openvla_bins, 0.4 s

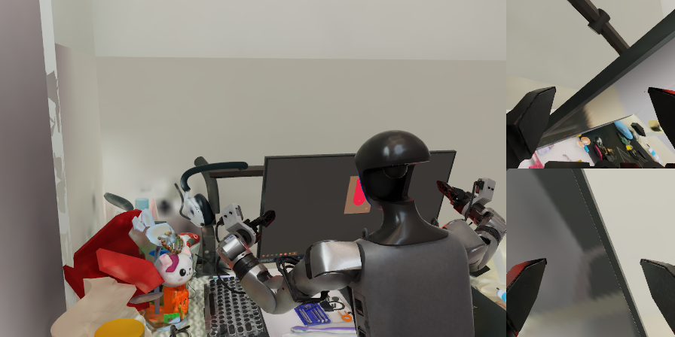R 567 54 1258, -38 -58 72, 77 23 59, 82. L 23 140 1170, 47 -33 82, 66 -48 -57, 82. Camera 602, 0 -98 -19

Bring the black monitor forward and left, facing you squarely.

126 125 132 128 128 128 255 131 127 132 128 128 128 255
